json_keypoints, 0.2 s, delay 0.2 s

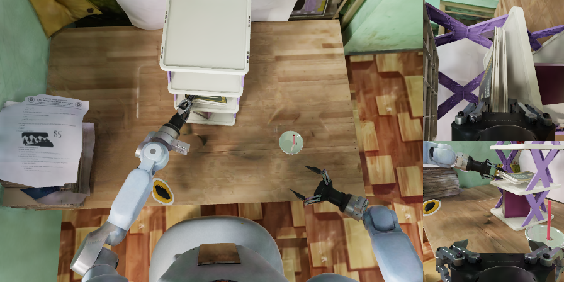R 308 -307 190, 54 77 -34, 82 -57 0, 102. L 628 62 223, 84 -45 -30, -26 14 -95, 29. Camera 183 11 1324, 23 -1 -97, -3 -100 0
{"right": {"points": [243.6, -398.9, 231.2, 258.2, -271.5, 190.0, 358.3, -341.6, 190.2]}, "left": {"points": [527.0, 115.3, 258.8, 621.7, 65.3, 199.3, 634.7, 58.4, 246.4]}}

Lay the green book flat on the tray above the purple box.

{"right": {"points": [252.4, -404.0, 214.1, 276.9, -277.5, 174.0, 372.2, -356.0, 174.5]}, "left": {"points": [530.1, 112.6, 264.5, 619.8, 66.3, 190.0, 641.4, 54.9, 259.4]}}
